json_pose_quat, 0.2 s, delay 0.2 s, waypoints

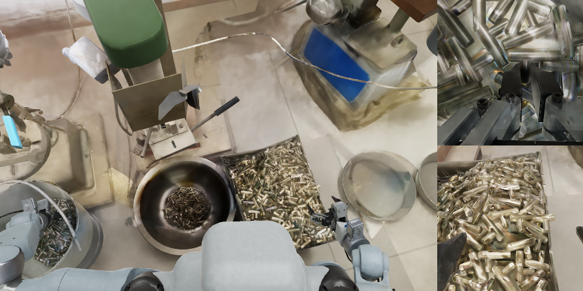R 303 -335 380, 79 21 -58, 25 -97 -1, 101. L 325 721 190, 33 9 -94, 31 -95 1, 10. Camera 0 46 1542, 42 -1 -91, -3 -100 0
{"right": {"position": [0.303, -0.335, 0.380], "rotation": [0.062, -0.881, -0.110, -0.455], "gripper": 0.101}, "left": {"position": [0.325, 0.721, 0.190], "rotation": [0.020, -0.972, -0.153, -0.175], "gripper": 0.010}}

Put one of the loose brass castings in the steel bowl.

{"left": {"position": [0.308, 0.717, 0.241], "rotation": [0.017, -0.972, -0.152, -0.178], "gripper": 0.000}}
